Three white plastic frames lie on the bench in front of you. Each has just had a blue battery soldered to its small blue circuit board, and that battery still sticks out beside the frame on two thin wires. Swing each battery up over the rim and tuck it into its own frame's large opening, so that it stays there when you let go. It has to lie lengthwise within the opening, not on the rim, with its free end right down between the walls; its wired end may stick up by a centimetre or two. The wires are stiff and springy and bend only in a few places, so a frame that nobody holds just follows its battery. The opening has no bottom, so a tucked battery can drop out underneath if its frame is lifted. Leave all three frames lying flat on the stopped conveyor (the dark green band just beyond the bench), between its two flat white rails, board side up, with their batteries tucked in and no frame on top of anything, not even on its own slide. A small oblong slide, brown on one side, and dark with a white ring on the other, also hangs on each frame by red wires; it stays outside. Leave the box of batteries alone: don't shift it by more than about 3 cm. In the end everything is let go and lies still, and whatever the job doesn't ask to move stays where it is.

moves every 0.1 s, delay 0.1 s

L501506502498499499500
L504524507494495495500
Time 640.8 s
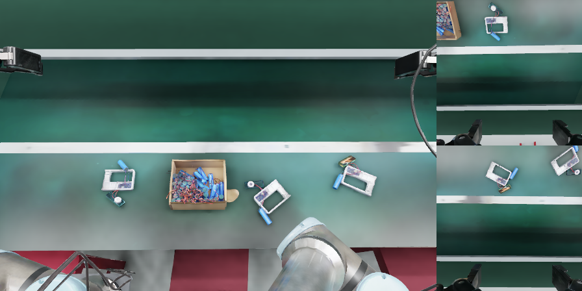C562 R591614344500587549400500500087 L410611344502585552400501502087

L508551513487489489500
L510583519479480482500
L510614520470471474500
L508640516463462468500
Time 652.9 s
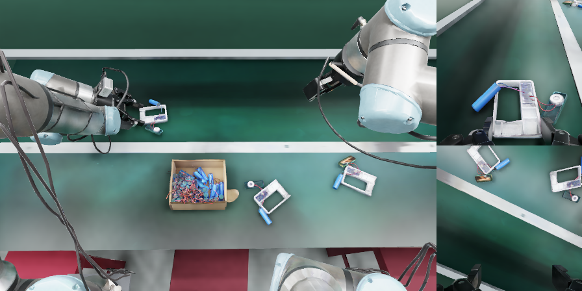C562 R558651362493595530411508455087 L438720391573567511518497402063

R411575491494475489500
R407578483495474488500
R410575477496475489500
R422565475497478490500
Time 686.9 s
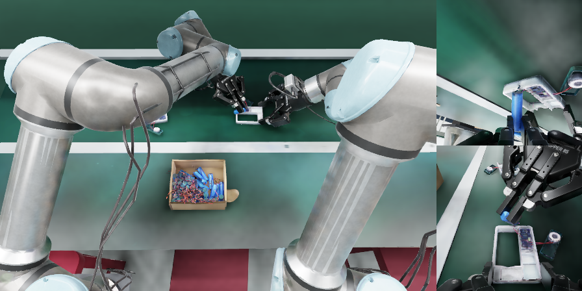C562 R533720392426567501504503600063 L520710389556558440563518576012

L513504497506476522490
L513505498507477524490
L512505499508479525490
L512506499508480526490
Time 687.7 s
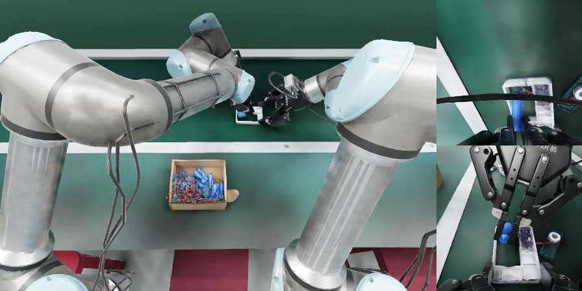C562 R532720392426567501504503600063 L526713388544584467523525594012

L505508501515488528490
L504508502516489528490
L502508502517490527490
L501508502518491527490
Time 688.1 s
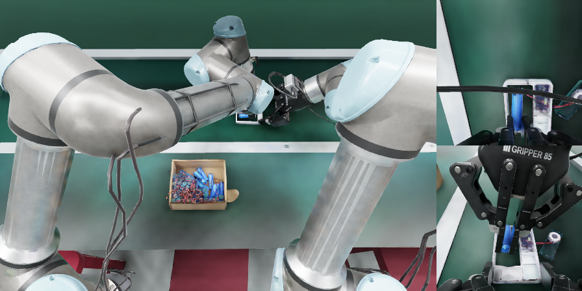C562 R532720392426567501504503600063 L528716389525595481508517598012

L501505501514494520490
L500502501510496513490
L500499501506498507514
L500497500503499503513
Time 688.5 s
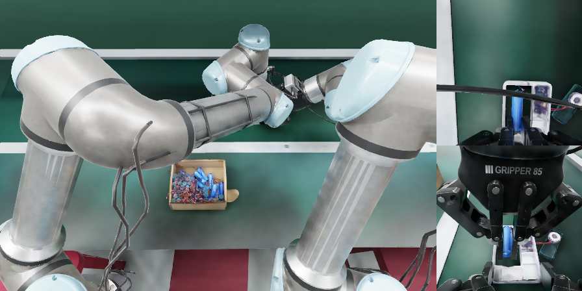C562 R532720392426567501504503600063 L528718389508599493500507600012

L500496500502499502513
L500495500501500501513
L500486500501500500508
L500477500
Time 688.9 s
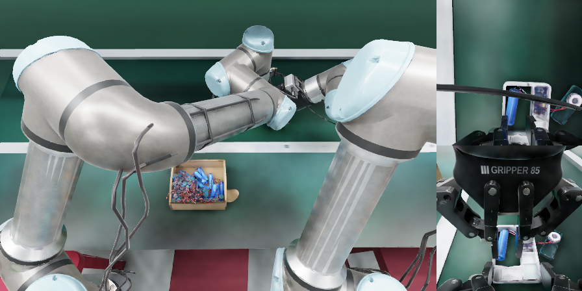C562 R533720392426567501504503600063 L528718389506600496499504600025

L488459501500500500508
L476445503500500500508
L477452503500500500507
L481464503500500499507
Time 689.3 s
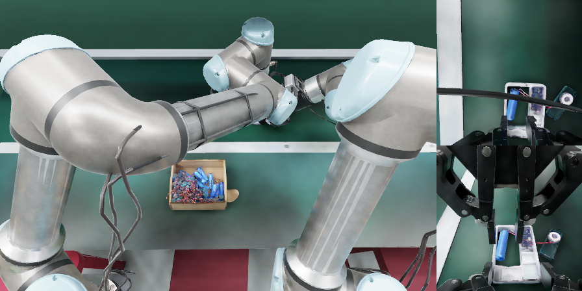C562 R533720392426567501504503600063 L526710389505600496499504600029

L488479502
L494489501
L497495500
L498498500
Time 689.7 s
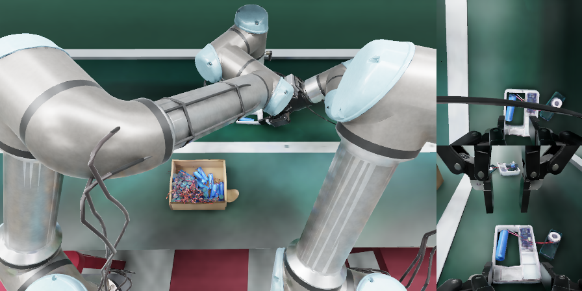C562 R533720392426567501504503600063 L522703390505600496499504600033

hold
hold
hold
hold
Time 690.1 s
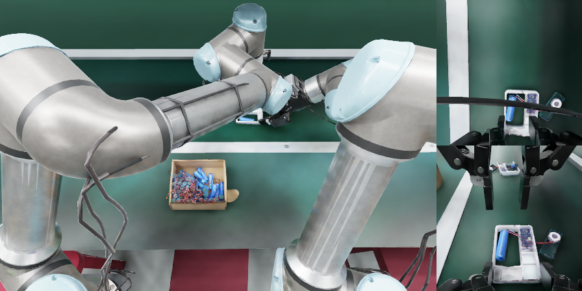C562 R533720392426567501504503600063 L521703390506600496499504600033

hold
hold
R500500500500500500517
R500499500500500500517
R500499500500500500522
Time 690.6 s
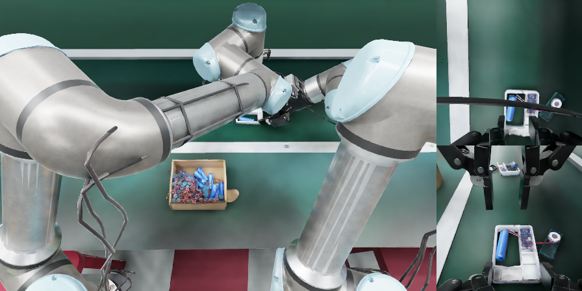C562 R533720392426567501504503600063 L521703390506600496499504600033

R500499500500500500522
R503488500500500500522
R506478500500500500507
R513460500500500500505
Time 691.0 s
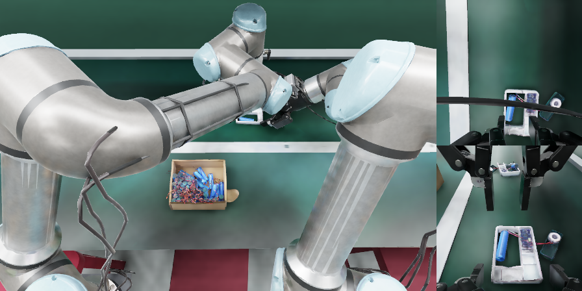C562 R533719392426567501504503600084 L521703390506600496499504600033

R520445500
R517453500
R513465500
R508480500
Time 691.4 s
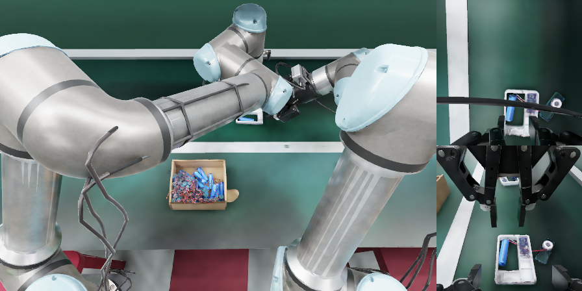C562 R536709392426567501504503600087 L521703390506600496499504600033

R505490500
R503495500
R502498500
hold
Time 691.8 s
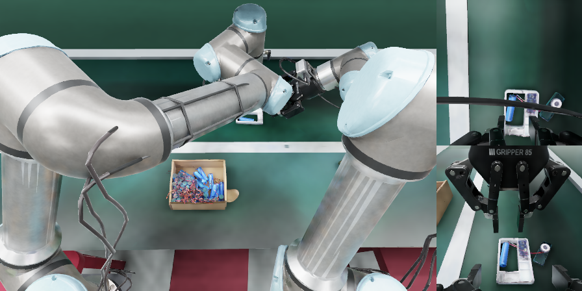C562 R537705392426567501504503600087 L521703390506600496499504600033

hold
R500502501
R499502501
R499502501
R499502500
R499502500
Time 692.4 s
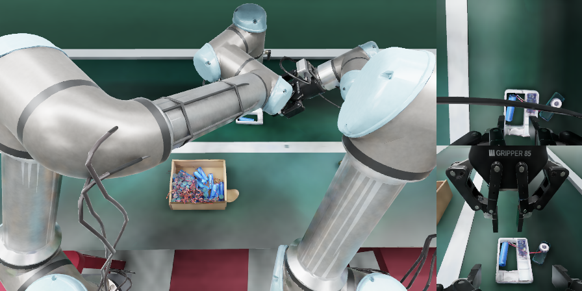C562 R538704392426567501504503600087 L522703390506600496499504600033

hold
hold
hold
hold
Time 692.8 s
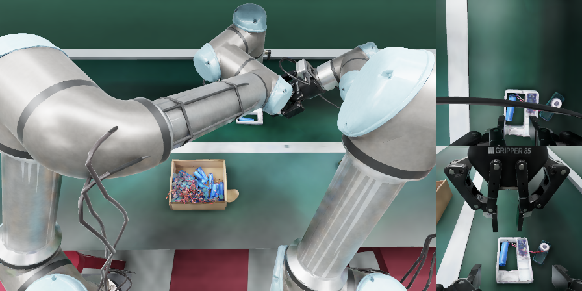C562 R537705392426567501504503600087 L522703390506600496499504600033

hold
R506500498
R524501494500502499500
R549502487501505499500
R579504477501508498500
R605505463501511497500
R625507447501514497500
